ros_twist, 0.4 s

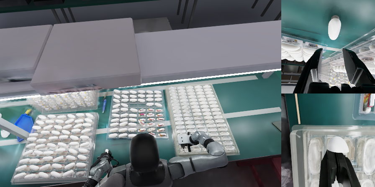R 163 -253 87, 1 38 -92, 100 -5 -1, 0. L 159 249 78, 58 14 -80, -29 96 -4, 35. Camera -89 20 1079, 57 -3 -82, -9 -100 -3

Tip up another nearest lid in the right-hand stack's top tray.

right_twist: {linear: {x: 0.000, y: -0.008, z: 0.014}, angular: {x: 0.00, y: 0.00, z: -0.01}}
right_gripper: {position: 0.000}
left_twist: {linear: {x: 0.000, y: 0.000, z: 0.000}, angular: {x: 0.00, y: 0.00, z: 0.00}}
left_gripper: {position: 0.036}
